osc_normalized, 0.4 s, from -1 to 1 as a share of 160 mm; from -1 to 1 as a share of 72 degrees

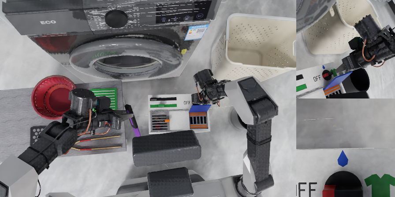R 325 -243 366, -1 0 -100, -11 -99 0, 35. L 281 81 644, 11 -78 -62, -47 -59 66, 20. Camera 196 25 1400, 17 -2 -99, -14 -99 0

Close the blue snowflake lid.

[-0.298, 0.025, -0.046, -0.005, -0.050, 0.004, 0.20, 0.091, 0.665, 0.095, 0.010, 0.317, 0.463, 1.00]
